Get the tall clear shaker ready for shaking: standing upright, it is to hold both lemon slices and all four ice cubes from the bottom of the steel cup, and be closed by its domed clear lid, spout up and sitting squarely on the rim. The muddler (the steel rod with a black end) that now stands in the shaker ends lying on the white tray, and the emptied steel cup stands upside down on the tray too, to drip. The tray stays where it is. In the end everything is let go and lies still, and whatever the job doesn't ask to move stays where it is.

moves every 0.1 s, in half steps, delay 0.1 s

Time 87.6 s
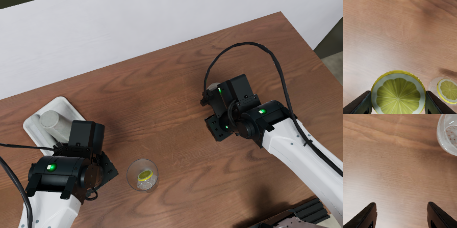C566 R532658312479592534585499553048 L452651271486598514579503562050

R496496550507500505495 L534412464514516501500
R497498552507500505500 L539404460514518501500
R499500558505500504500 L554404472517526500500
R500500566507500505500 L566416481518534498500
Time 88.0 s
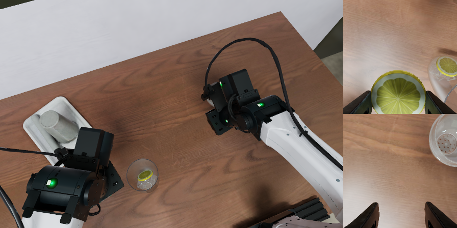C566 R532659317479591535585499552044 L458644265487598514584504555050

R498498555507500505500 L549436489518528498500
R496500548505500504500 L543464504515528500500
R496498550505500504500 L545482516515530500500
R498498555507500505500 L551492522513534499500
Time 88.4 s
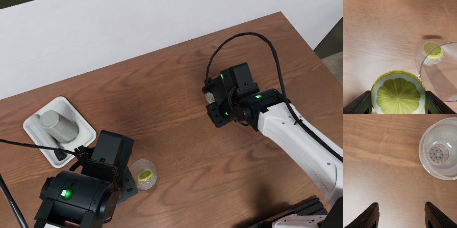C566 R533661323479590537586499551044 L467641265490598518590502543050

R498498549507500505500 L543504521508530501500
R497498540505498504500 L535510516504524501500
R496496537 L528508511504522501500
R497494535 L521504506506518502500
